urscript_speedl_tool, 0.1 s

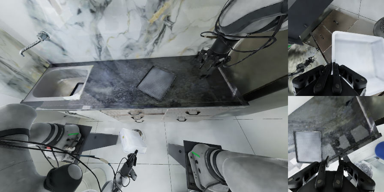R 341 377 372, 0 100 0, 86 0 -51, 40. L -127 850 -108, 54 3 84, -59 73 35, 5. Camera 659, -6 89 46, 100 7 0

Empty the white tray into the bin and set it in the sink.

speedl(in_tool([0.000, 0.000, 0.000, 0.00, 0.00, 0.00]), a=5) # right
rq_move(141) # right
speedl(in_tool([0.000, 0.000, 0.000, 0.00, 0.00, 0.00]), a=5) # left
rq_move(255) # left
